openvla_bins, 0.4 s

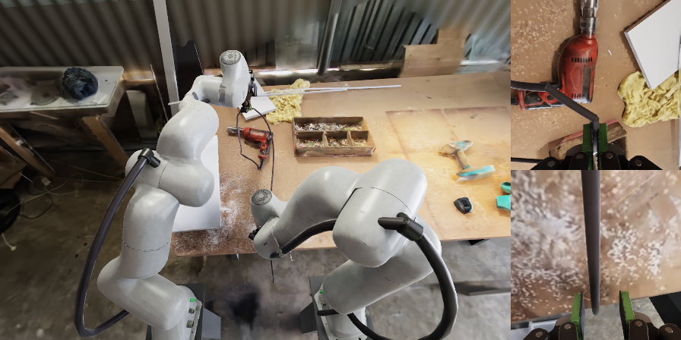R 68 300 1098, 14 62 77, 99 -5 -14, 36. L -31 -281 1185, 14 24 96, 12 -97 23, 7. Camera 1112, -3 -55 -84

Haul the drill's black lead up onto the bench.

128 128 129 129 128 128 102 128 128 128 128 128 128 1
